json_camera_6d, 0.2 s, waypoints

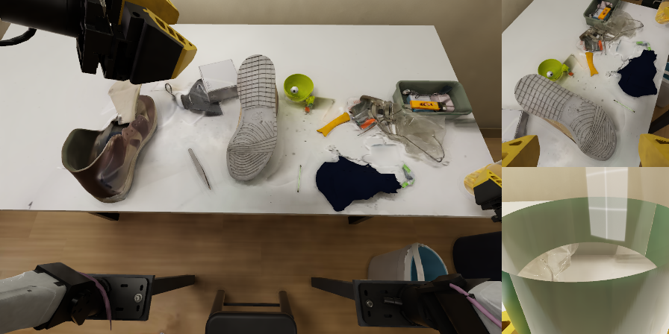R 504 15 484, -9 -86 50, 100 -7 5, 56. L -80 -144 256, 75 -7 66, 41 84 -37, 59. Camera 542, -1 -39 -92
{"right": {"position": [0.504, 0.015, 0.484], "rotation": [0.012, -0.501, -0.866, 0.996, -0.069, 0.054], "gripper": 0.056}, "left": {"position": [-0.080, -0.144, 0.256], "rotation": [0.527, -0.545, -0.652, 0.408, 0.835, -0.368], "gripper": 0.059}}

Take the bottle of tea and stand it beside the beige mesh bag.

{"right": {"position": [0.502, 0.021, 0.492], "rotation": [0.008, -0.490, -0.871, 0.994, -0.090, 0.060], "gripper": 0.051}, "left": {"position": [-0.080, -0.144, 0.256], "rotation": [0.527, -0.545, -0.652, 0.408, 0.835, -0.369], "gripper": 0.060}}
